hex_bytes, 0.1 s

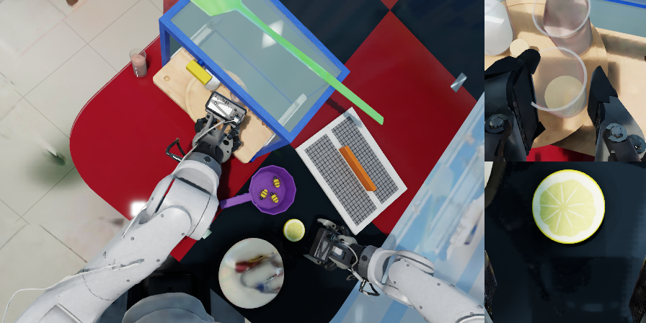R 370 770 -118, -48 85 24, 44 0 90, 92. L 116 640 169, 39 48 78, 89 0 -45, 29. Camera 846, 22 97 11, 97 -22 0

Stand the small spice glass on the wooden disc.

8008008008008008003D57DF808813800800800D82
